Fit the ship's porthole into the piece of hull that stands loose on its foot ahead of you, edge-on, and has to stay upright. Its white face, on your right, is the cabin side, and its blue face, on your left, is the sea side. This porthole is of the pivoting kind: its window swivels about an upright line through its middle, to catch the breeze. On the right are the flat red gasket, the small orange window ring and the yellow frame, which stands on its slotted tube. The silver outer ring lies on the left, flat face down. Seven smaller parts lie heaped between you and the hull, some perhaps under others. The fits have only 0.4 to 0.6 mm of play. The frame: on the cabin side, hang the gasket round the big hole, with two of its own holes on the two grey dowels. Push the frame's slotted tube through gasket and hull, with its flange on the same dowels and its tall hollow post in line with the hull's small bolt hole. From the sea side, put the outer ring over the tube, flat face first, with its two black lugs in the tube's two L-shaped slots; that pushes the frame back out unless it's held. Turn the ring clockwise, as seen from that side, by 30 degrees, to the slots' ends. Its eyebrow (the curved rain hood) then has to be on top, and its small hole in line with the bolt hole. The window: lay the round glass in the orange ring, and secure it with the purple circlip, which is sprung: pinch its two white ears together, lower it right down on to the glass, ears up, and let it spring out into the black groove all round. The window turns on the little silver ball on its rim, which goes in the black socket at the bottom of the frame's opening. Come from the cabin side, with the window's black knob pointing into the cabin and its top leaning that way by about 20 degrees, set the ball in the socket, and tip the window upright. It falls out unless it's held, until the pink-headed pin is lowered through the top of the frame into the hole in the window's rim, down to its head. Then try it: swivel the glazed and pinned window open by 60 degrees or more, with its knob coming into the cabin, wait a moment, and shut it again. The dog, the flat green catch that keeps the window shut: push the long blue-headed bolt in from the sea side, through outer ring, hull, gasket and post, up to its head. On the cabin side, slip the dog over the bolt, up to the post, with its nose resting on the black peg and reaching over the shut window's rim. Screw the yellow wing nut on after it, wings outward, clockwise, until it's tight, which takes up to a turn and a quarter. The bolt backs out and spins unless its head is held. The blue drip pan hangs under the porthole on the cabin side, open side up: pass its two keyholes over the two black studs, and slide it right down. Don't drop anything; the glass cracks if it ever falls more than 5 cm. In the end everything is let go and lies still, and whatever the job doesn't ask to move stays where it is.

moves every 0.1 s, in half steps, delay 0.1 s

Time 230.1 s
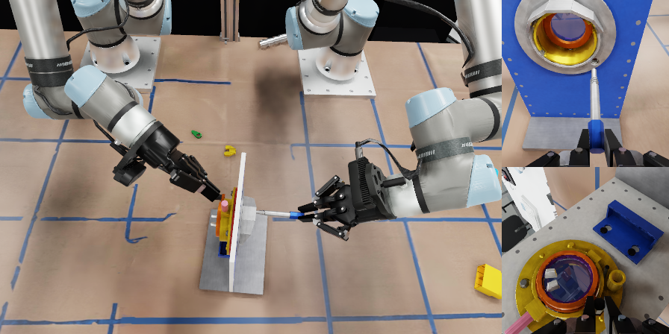C560 R491648316576542451506571570011 L535658310423564504505500600016

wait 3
R498500500500496500490
R496500498500490500490
R490500496500478498490
R486500492500468498490
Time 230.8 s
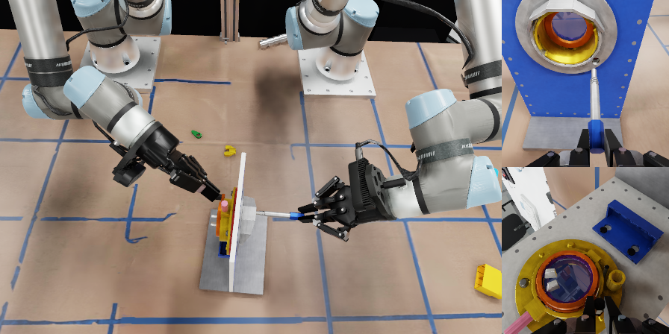C560 R491648316578542453504571570011 L535658311423564504505500600016

R482500490500458498490
R480500488500454500490
R480500486500450500490
R480500486500450500490
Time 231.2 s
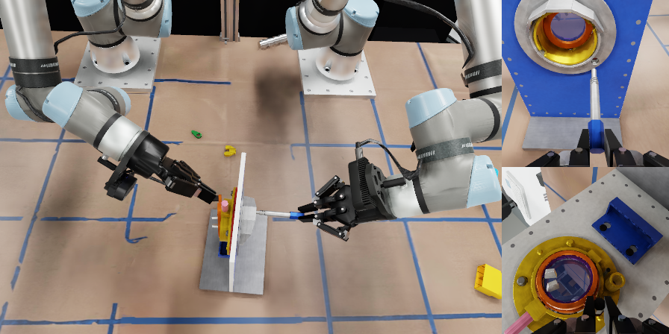C560 R489648315585542468491571570011 L535658311423564504505500600016

R480498486500448498490
R480498484500448498490
R482498484500448498490
R482498484500448498490
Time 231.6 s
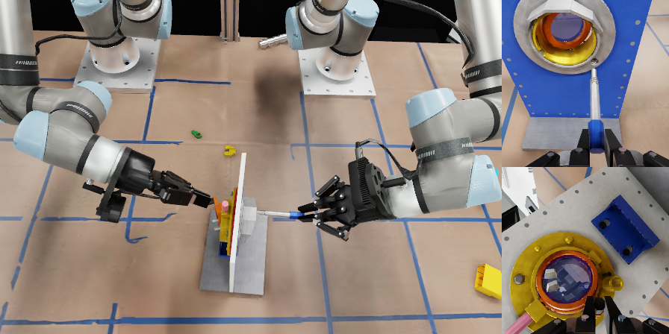C560 R487648313590542487476571566011 L535658311423564504505500600016

R484498482500448498490
R486498484500448498490
R488500488500460500490
R490500490500462500490
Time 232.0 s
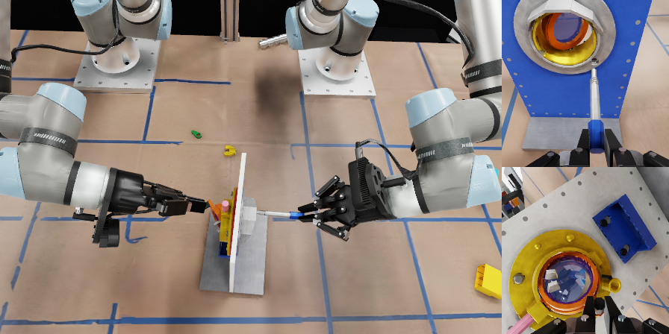C560 R485648311591542506463571560011 L535658311423564504505500600016

R492500490500464500490
R492500490500468500490
R494500488500468500490
R494500488500468500490
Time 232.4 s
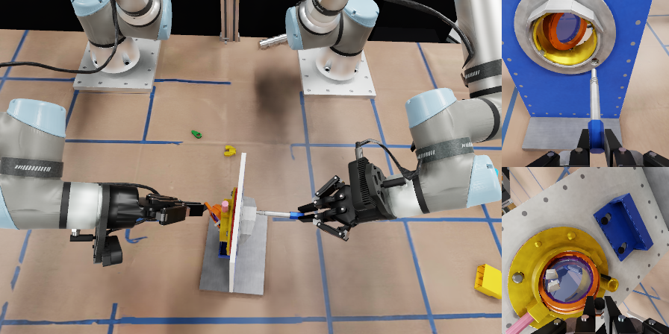C560 R484648309589541519455571554011 L535658311423564504505500600016

R494500488500470500490
R496500490500472500490
R496500490500476500490
R496500492500478500490
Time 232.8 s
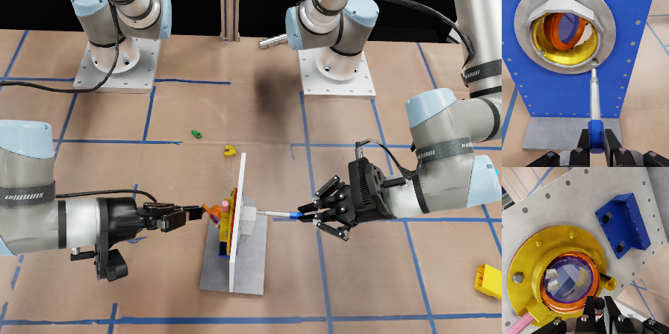C560 R484648308586541529449572548011 L535658311423564504505500600016

R496502492500480500490
R496502492500480500490
R496502492500482500490
R498502492500482500490
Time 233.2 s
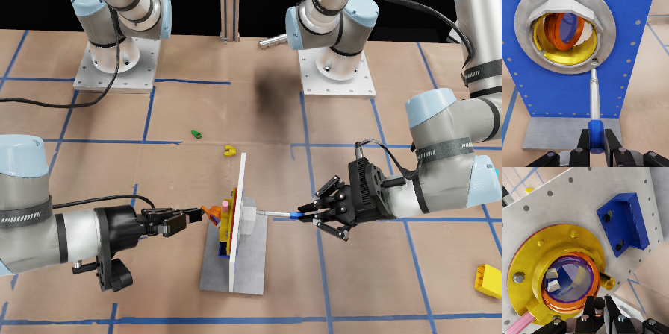C560 R484648307584541537446572544011 L535658311423564504505500600016

R498502492500482500490
R498502492500484500490
R498502492500484502490
R498502494500484502490
